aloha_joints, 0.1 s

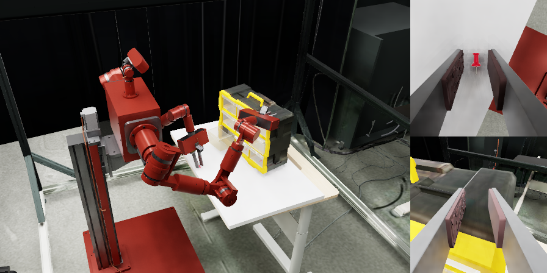R joints 151 -88 -97 -89 30 79 -9, 610 -137 326, 81 49 -31, 52 -86 0, 22. L joints -107 -111 157 -105 -8 112 -7, 306 10 18, 12 -29 -95, -92 -39 1, 23. Camera -252 -1455 1263, 31 77 -56, 93 -37 0
[-1.863, -1.937, 2.737, -1.826, -0.133, 1.952, -0.116, 0.24, 2.637, -1.543, -1.689, -1.556, 0.530, 1.373, -0.162, 0.24]

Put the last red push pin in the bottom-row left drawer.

[-1.862, -1.934, 2.739, -1.820, -0.132, 1.944, -0.116, 0.02, 2.654, -1.545, -1.687, -1.552, 0.529, 1.388, -0.160, 0.24]
